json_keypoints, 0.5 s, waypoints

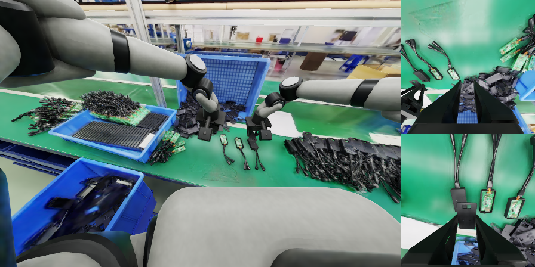R 458 -199 70, 2 -2 -100, 3 100 -2, 34. L 407 21 143, 12 -4 -99, 26 97 0, 26. Base. Camera 62 61 482, 70 0 -72, 1 -100 0
{"right": {"points": [455.9, -196.7, 189.7, 457.1, -226.1, 70.4, 458.8, -172.7, 69.2]}, "left": {"points": [392.4, 25.4, 262.1, 413.2, 43.1, 143.1, 401.2, -1.1, 143.2]}, "base": [0.0, 0.0, 0.000]}

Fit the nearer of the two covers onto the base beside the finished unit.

{"right": {"points": [458.7, -188.3, 187.3, 461.0, -201.5, 67.7, 461.3, -181.5, 67.1]}, "left": {"points": [387.1, 47.1, 282.3, 409.2, 65.1, 163.5, 397.1, 20.4, 163.4]}}
